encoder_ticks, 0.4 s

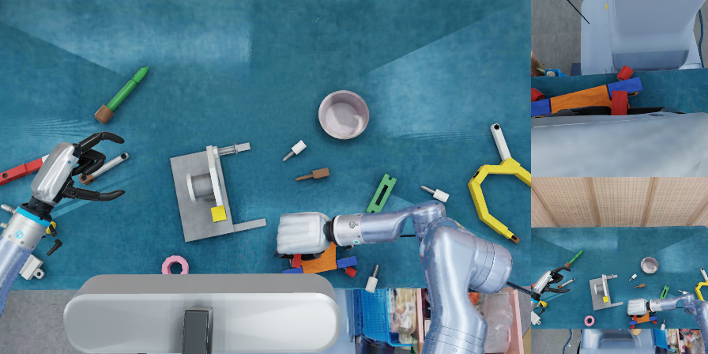R joints 70 -86 -23 -64 -125 62 34, 248 -98 54, -57 1 -82, 3 100 -2, 14, tips -14 96 109, -32 105 138, -35 76 91, -47 74 74, -61 70 60. L joints -29 -63 -6 -91 93 68 -53, 395 223 270, 4 -98 -17, 96 0 27, 79, tips 14 79 137, 30 142 150, 31 83 91, 43 84 73, 56 79 58. Camera 235 -33 1152, 16 0 -99, 1 -100 0
2846,1065,1789,1320,629,2758,2437,14,-14,96,109,-32,105,138,-35,76,91,-47,74,74,-61,70,60,1721,1331,1985,1010,3104,2822,1447,79,14,79,137,30,142,150,31,83,91,43,84,73,56,79,58

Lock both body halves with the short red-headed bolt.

2745,1139,1868,1099,795,2604,2257,0,-14,96,109,-32,105,138,-35,76,91,-47,74,74,-61,70,60,1721,1331,1985,1010,3104,2822,1447,83,14,80,136,30,142,150,31,83,91,43,84,73,56,79,58
